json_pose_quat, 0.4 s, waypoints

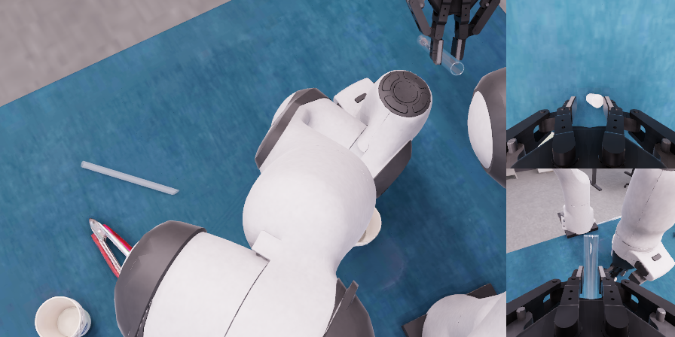R 398 -358 264, -70 31 -65, 40 92 0, 19. L 339 -227 42, 1 -1 -100, 11 -99 1, 38. Camera 128 83 1112, 25 -12 -96, -42 -91 0
{"right": {"position": [0.398, -0.358, 0.264], "rotation": [0.412, -0.183, -0.889, -0.087], "gripper": 0.019}, "left": {"position": [0.339, -0.227, 0.042], "rotation": [0.004, 0.998, 0.056, 0.006], "gripper": 0.038}}

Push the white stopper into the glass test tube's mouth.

{"right": {"position": [0.398, -0.357, 0.264], "rotation": [0.413, -0.186, -0.887, -0.087], "gripper": 0.000}, "left": {"position": [0.338, -0.226, 0.057], "rotation": [0.001, 0.999, 0.055, 0.003], "gripper": 0.052}}
